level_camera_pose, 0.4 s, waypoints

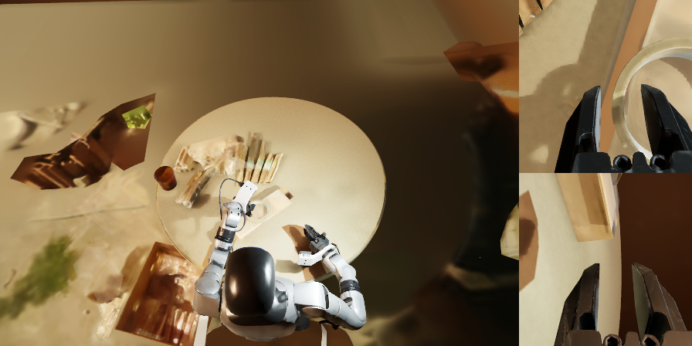R 155 1073 452, -53 15 84, 7 -97 22, 24. L -59 1081 564, 38 75 55, 83 -1 -56, 29. Camera 1171, -2 83 55, 100 2 0
R539768363447515584507403522024 L485770391538575555583499444029

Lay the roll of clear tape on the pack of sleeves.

L485767390537575555583499444032
